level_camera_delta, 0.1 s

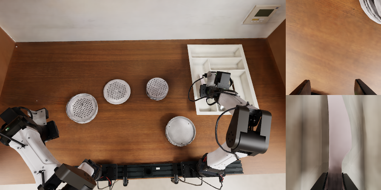R 353 890 378, -1 87 49, 100 0 1, 14. L -372 776 117, -4 99 12, 92 -1 39, 41. Camera 931, 2 93 36, 100 -2 0

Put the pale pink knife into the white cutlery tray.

R499513498500499501486 L500500500500500500499
